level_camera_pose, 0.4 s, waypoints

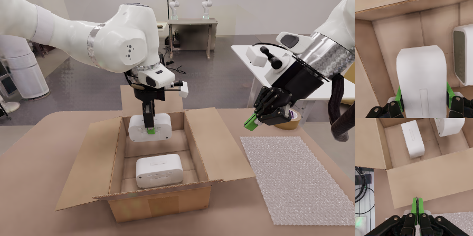R 180 280 363, -50 87 5, 10 0 99, 0. L -93 375 486, 0 100 -1, 10 -1 -99, 61. Camera 501, -1 58 81, 100 1 0
R545570341450587505510500599000 L477594371500600499510499401061

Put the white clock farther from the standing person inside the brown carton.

L480600369500600500516500401020
